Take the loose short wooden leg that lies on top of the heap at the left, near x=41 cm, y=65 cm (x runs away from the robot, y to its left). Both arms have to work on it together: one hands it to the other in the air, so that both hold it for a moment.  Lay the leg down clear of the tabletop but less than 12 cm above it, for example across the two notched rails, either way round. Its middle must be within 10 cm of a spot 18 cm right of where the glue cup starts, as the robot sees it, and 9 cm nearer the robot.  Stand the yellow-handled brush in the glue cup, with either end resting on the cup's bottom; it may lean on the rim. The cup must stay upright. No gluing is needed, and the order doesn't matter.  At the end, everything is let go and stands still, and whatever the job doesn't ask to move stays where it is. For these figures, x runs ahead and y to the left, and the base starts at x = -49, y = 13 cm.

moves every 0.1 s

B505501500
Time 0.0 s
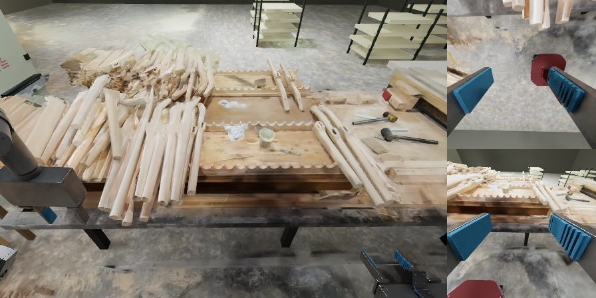C541 R596636307500535594600497501074e592603171 L400628323498600499600502499074e378597289 E500541

L502499501 B510502500
L502499501 B514503500
B517504500
B518504500
B518504500
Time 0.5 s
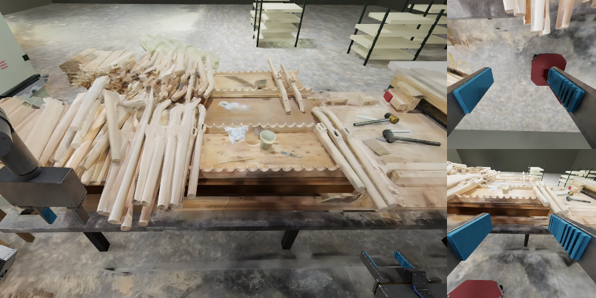C541 R596636307500535594600497501074e592603170 L400628323498600499600502499074e378597289 E500541

B518504500
B517504500
B517504500
B517504500
B518504500
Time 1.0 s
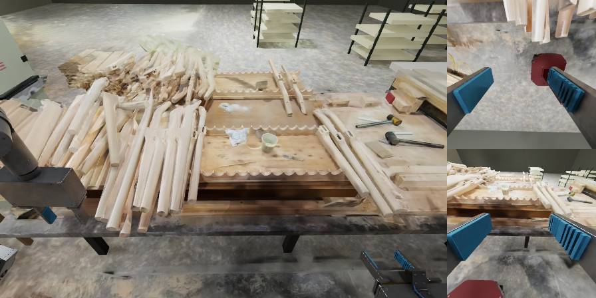C541 R596636307500535594600497501074e592603170 L400628323498600499600502499074e378597289 E500541

B518504500
B518504500
B517504500
B517504500
B517504500
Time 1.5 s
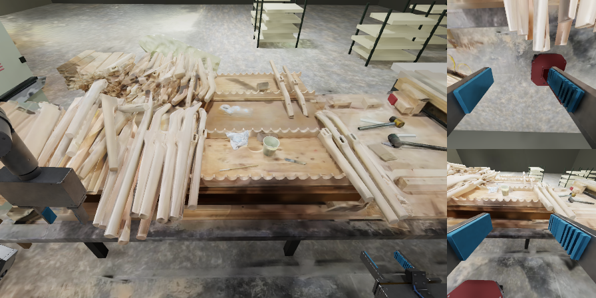C541 R596636307500535594600497501074e592603170 L400628323498600499600502499074e378597289 E500541

B518504500
B518504500
B518504500
B518504500
B517504500
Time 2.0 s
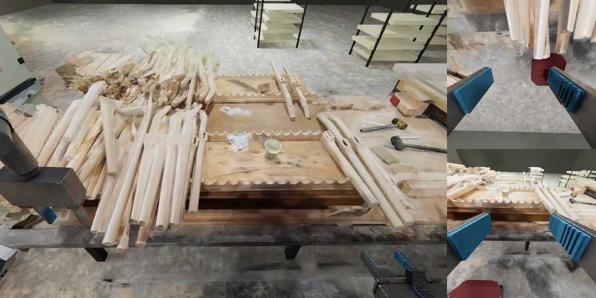C541 R596636307500535594600497501074e592603170 L400628323498600499600502499074e378597289 E500541

B517504500
B517504500
B517504500
B518504500
B518504500
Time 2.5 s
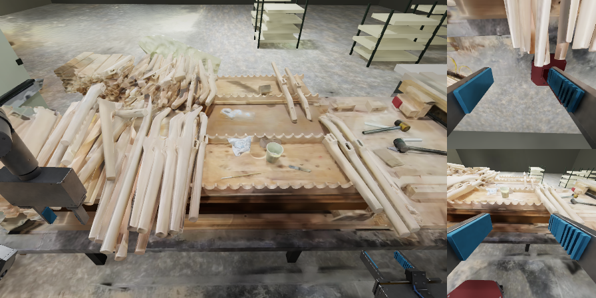C541 R596636307500535594600497501074e592603170 L400628323498600499600502499074e378597289 E500541

B518504500
B518504500
B517505500
B517505500
B517504500
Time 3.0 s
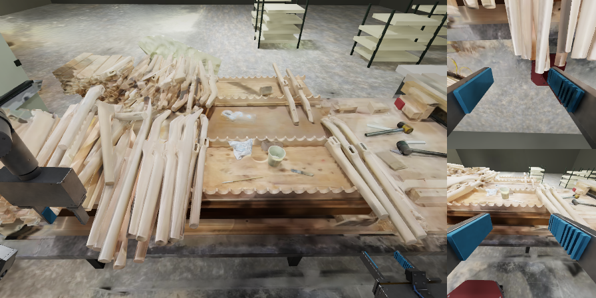C541 R596636307500535594600497501074e592603170 L400628323498600499600502499074e378597289 E500541

B517504500
B518504500
B518504500
B518504500
B518504500
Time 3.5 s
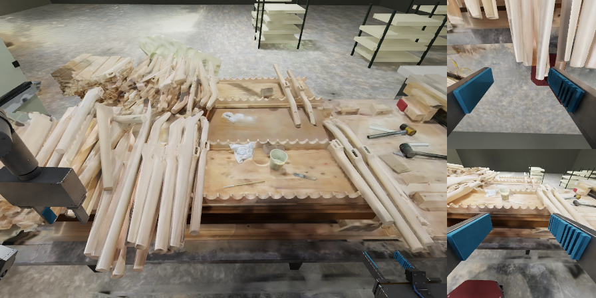C541 R596636307500535594600497501074e592603170 L400628323498600499600502499074e378597289 E500541

B517504500
B517504500
B517504500
B517504500
B518504500
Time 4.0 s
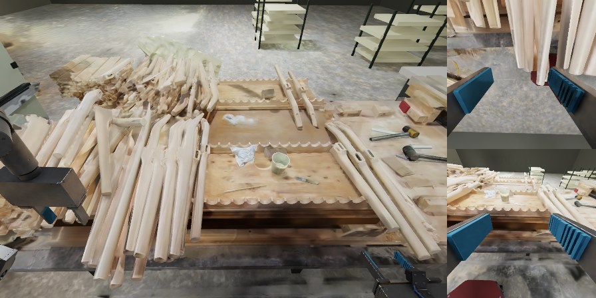C541 R596636307500535594600497501074e592603170 L400628323498600499600502499074e378597289 E500541

B518504500
B518504500
B518504500
B517504500
B517504500
